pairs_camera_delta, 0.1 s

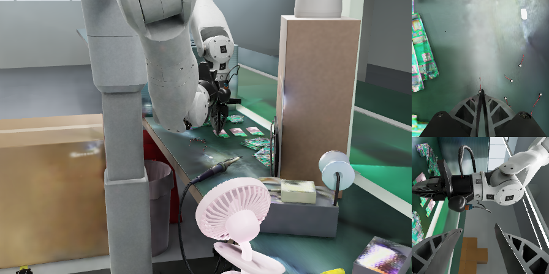R 22 -135 1147, 30 -29 91, 1 -95 -30, 47. L 41 -14 1356, 3 98 18, -95 9 -30, 3. Camera 450, 0 -95 -31

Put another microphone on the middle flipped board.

R: position x=+0 y=+0 z=+0 grip=-1 | L: position x=+21 y=-41 z=+27 rotation rx=+0.1 ry=-0.2 rz=-0.6 grip=-3
